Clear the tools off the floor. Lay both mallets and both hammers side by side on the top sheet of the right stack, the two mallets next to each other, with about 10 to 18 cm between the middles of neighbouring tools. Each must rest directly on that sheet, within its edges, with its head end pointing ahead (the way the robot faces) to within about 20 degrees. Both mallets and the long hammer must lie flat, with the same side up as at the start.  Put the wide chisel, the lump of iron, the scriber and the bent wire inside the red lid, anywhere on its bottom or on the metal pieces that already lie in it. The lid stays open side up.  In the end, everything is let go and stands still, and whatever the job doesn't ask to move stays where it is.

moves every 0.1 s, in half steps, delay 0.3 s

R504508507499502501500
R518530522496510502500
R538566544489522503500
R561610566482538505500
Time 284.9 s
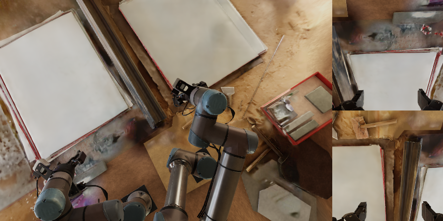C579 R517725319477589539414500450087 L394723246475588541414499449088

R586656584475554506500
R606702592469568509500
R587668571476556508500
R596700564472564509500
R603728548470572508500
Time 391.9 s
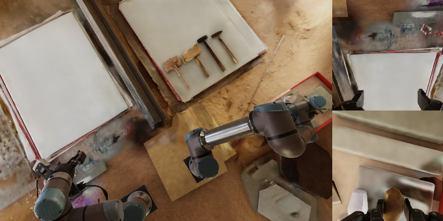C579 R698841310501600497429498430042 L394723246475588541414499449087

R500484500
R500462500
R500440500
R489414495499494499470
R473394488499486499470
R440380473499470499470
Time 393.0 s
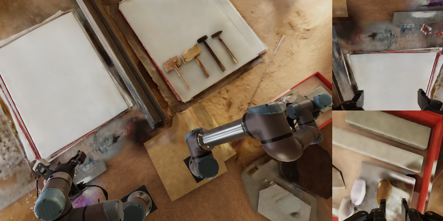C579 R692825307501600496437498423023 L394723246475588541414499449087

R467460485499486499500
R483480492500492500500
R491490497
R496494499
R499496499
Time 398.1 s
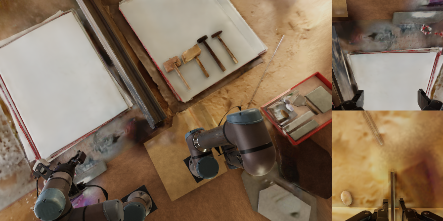C579 R602849272503599490552490415019 L394723246475588541414499449087

R501508499
R500508500
R500506500
R500506500
R500506500
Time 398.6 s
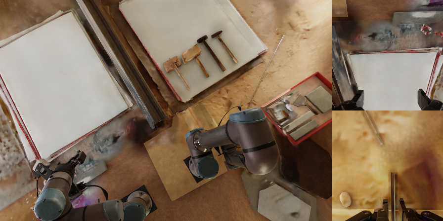C579 R602850272503599490552490415019 L394723246475588541414499449087

R500506500
R500506500
hold
hold
hold
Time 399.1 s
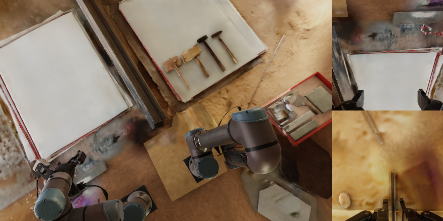C579 R602851272503599490552490415019 L394723246475588541414499449087

hold
hold
R500500500501502501480
R500500500501502501480
R500498500501502501480
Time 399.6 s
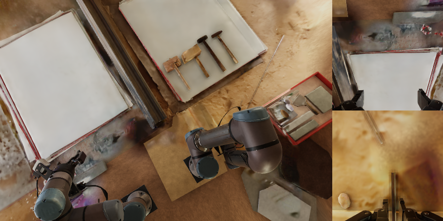C579 R602851272503599490552490415019 L394723246475588541414499449087

hold
R503498500500500500488
R503500500500500500493
R500500500500500500493
R500500500500500500493
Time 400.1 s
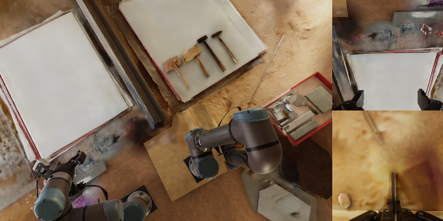C579 R602851272502599490551490415007 L394723246475588541414499449087

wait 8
R500492500
R500484500
R500462500
R500444500
R514416505500506500493
R533392512501514499493
R549392519500522497493
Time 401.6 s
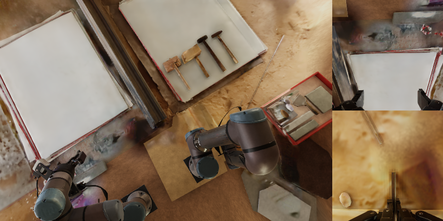C579 R602849272502599490551490415007 L394723246475588541414499449087

R559398523501528496493
R566408524501530496493
R570416525503532497493
R556438520501524499493
R539458515501518499493
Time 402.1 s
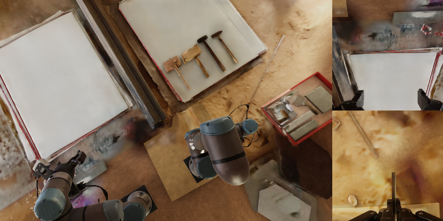C579 R607835274502599490544490411007 L394723246475588541414499449087

R523476508501510499493
R511488505
R506494503
R504496501
hold
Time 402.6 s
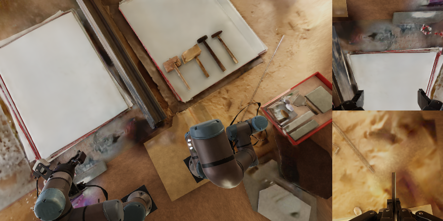C579 R614827276502600491534490406007 L394723246475588541414499449087

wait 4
R504500501500502500493
R517498508500508500493
R539496515500520500493
R564494525501532499493
R590494536503544497493
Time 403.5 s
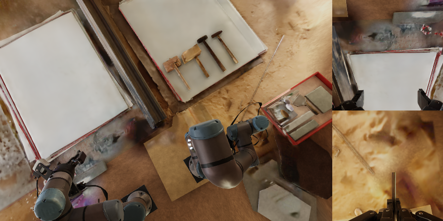C579 R615826277503600491533491406007 L394723246475588541414499449087

R616494547504556496493
R637498556504568496493
R656502563506576494493
R669510569506584494493
R677518572507588496493
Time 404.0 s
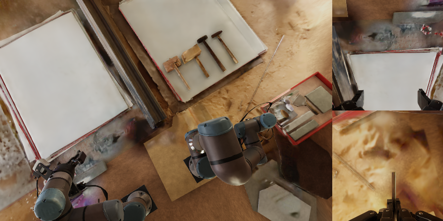C579 R626825281502600492515491402007 L394723246475588541414499449087

R680526575507592496493
R680534575506592497493
R673542573506590497493
R663548569506586497493
R650552566506580497493
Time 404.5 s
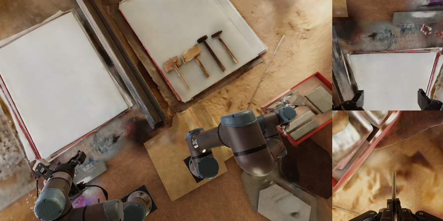C579 R651826291502600494472495404007 L394723246475588541414499449087

R632552559504574498493
R612548551503564497493
R590542542501552499493
R564532531501538499493
R540522519500524500493
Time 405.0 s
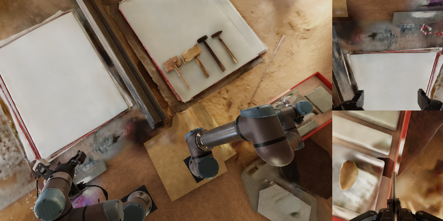C579 R675833301501600496433498426007 L394723246475588541414499449087

R522514512500514500493
R510510507500506500493
R504506504
R500504503
R499504501
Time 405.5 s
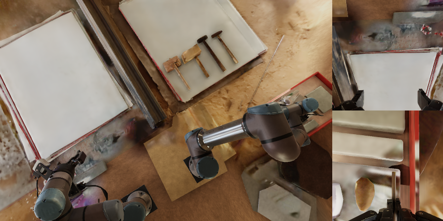C579 R685837305501600496420499440007 L394723246475588541414499449087

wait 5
R499504499
R500508500
R500510500
R500512500
R500514500
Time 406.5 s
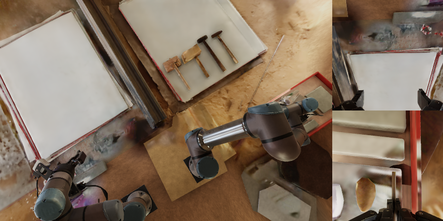C579 R685838305502600496420499440007 L394723246475588541414499449087

R500516500
R500516500
R500514500
R500510500
R500506500
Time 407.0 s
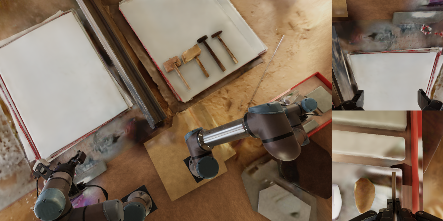C579 R685840305501600496420499440007 L394723246475588541414499449087

R500502500501500501514
R500500500501500501514
R500498500501500501514
R501498499500500500514
R501498499500500500511
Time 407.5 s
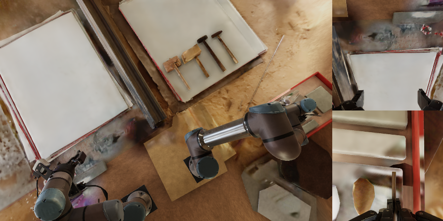C579 R685841305501600497420499440007 L394723246475588541414499449087

hold
R503490500
R503482500
R503462500
R503442500
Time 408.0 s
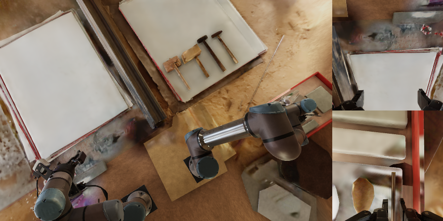C579 R685841305501600497420499440020 L394723246475588541414499449087

R500414500
R500394500
R500378500
R500368500
R500364500
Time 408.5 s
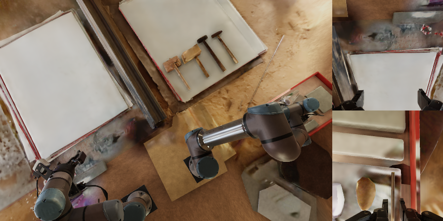C579 R685835305501600497420499440020 L394723246475588541414499449087

R500360500
R500394500
R500426500
R500458500
R501478501
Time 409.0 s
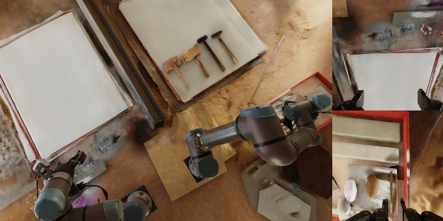C579 R685816305501600497420499440020 L394723246475588541414499449087

R501488501
R501494501
hold
hold
hold
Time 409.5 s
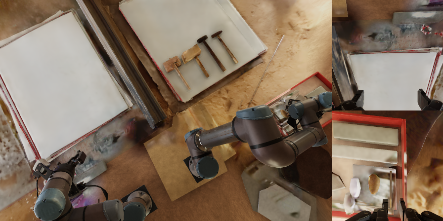C579 R685809305501600497420499440020 L394723246475588541414499449087

hold
hold
hold
R499504499
R499504499
R499504499
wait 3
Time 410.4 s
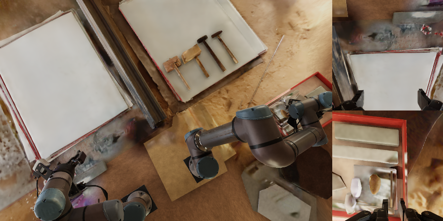C579 R685809305501600497420499440020 L394723246475588541414499449087

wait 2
R494502503500502500500
R483514512500508500500
R465530525499514499500
R443548542497524497500
R419566556498532496500
R396582566497540494500
R374594571497546494500
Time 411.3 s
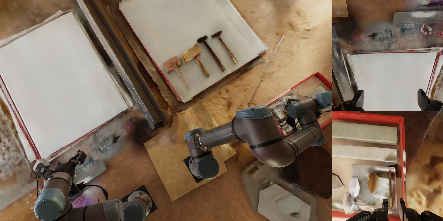C579 R683810306501600497418499442020 L394723246475588541414499449087

R356602573497552494500
R342604568497556492500
R335604561497558492500
R333598551497556492500
R337590541498554490500
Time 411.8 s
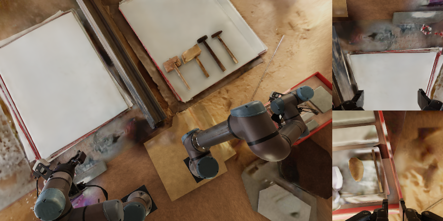C579 R667823316502600495408500461020 L394723246475588541414499449087

R347580531500550492500
R363568522500544492500
R386554513500536494500
R415538508500526494500
R446524504500518497500
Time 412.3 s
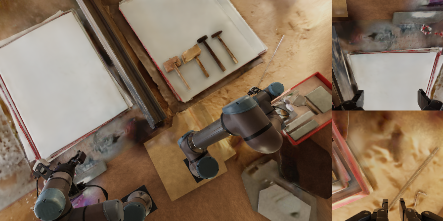C579 R643837324505600492401504489020 L394723246475588541414499449087

R469512504500510497500
R484506502
R493502502
hold
hold
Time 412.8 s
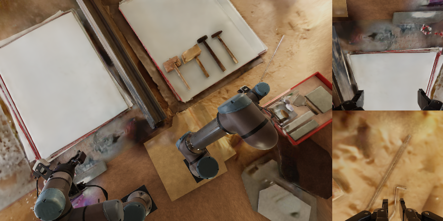C579 R631843325506599492400506502020 L394723246475588541414499449087

hold
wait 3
R500500500500500500491
R500500500500500500491
R500500500500500500491
hold
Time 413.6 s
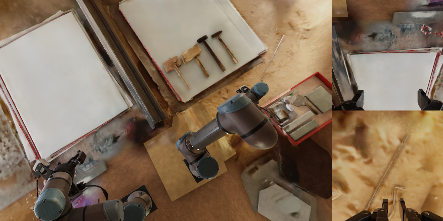C579 R630843325506599491400507503020 L394723246475588541414499449087

hold
hold
hold
hold
hold
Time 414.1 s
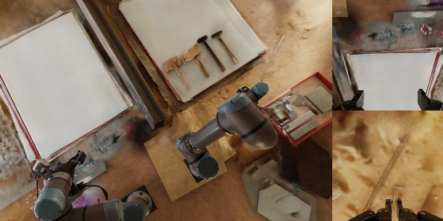C579 R630843325506599491400507503011 L394723246475588541414499449087

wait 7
R500502500
R500504500
R500506500
R500508500
R500508500
R500508500
R500508500
R500508500
R500508500
R500510500
R500508500
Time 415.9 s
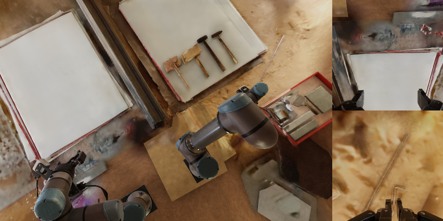C579 R630844325506599491400507503011 L394723246475588541414499449087

R500508500
R500506500
R500508500
R500508500
R500508500
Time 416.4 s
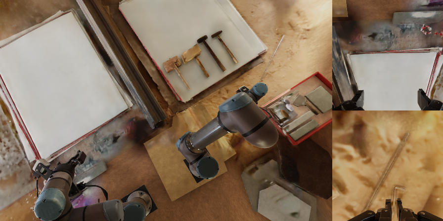C579 R630846325506599491400507503011 L394723246475588541414499449087

R500508500
R500508500
R500508500
R500508500
R500508500
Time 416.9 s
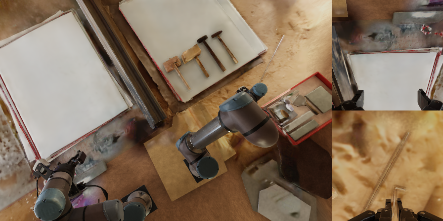C579 R630847325506599491400507503011 L394723246475588541414499449087

R500506500
R500508500
R500508500
R500508500
R500508500
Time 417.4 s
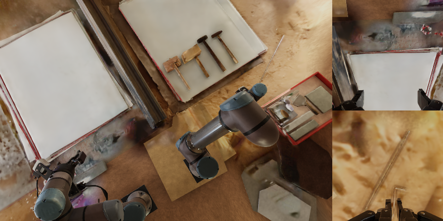C579 R630848325507599491400507503011 L394723246475588541414499449087

R500508500
R500508500
R500508500
R500508500
R500508500
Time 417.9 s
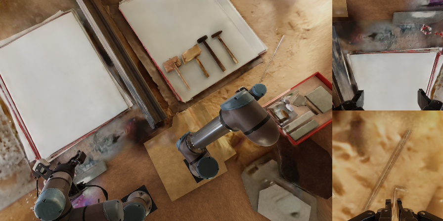C579 R630849325506599491400507503011 L394723246475588541414499449087

R500508500
R500508500
R500508500
R500508500
R500508500
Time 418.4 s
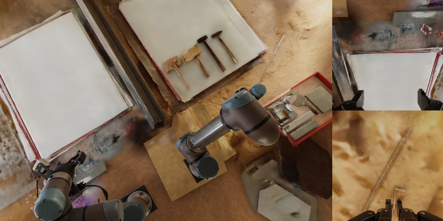C579 R631850325507599491400507503011 L394723246475588541414499449087

R500508500
R500508500
R500508500
R500508500
R500508500
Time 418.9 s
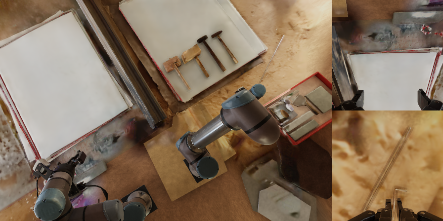C579 R631851325506599491400507503011 L394723246475588541414499449087

R500508500
R500508500
R500506500
R500506500
R500506500
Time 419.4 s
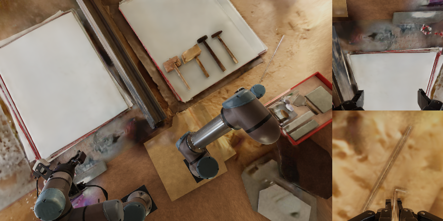C579 R631853325506599491400507503011 L394723246475588541414499449087

R500508500
R500508500
R500508500
R500508500
R500508500
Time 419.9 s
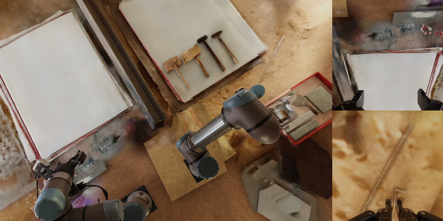C579 R631854325506599491400507503011 L394723246475588541414499449087

R500508500
R500510500
R500510500
R500508500
R500506500
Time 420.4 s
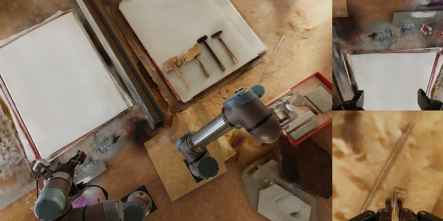C579 R630855325506599491400507503011 L394723246475588541414499449087

R500506500
R500504500
R500504500
hold
hold
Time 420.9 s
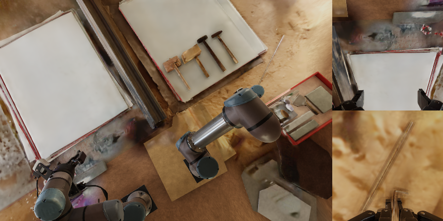C579 R630856325506599491400507503011 L394723246475588541414499449087

hold
hold
hold
hold
R500502500
hold
hold
hold
hold
hold
hold
hold
hold
hold
hold
hold
R500502500
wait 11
R500502500
hold
hold
hold
hold
hold
hold
